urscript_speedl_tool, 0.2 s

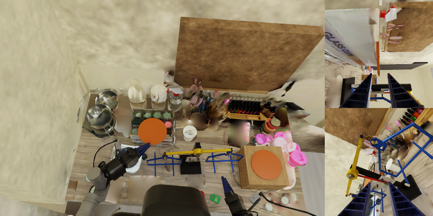R 298 1075 232, -21 11 97, 50 87 1, 36. L -43 1150 412, 75 0 66, 0 -100 -1, 32. Camera 1301, 2 88 48, 100 -2 0

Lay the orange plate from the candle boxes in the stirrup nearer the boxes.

speedl(in_tool([0.000, 0.000, 0.000, 0.00, 0.00, 0.00]), a=5) # right
rq_move(167) # right
speedl(in_tool([-0.001, 0.001, 0.057, 0.00, 0.00, 0.00]), a=5) # left
rq_move(182) # left
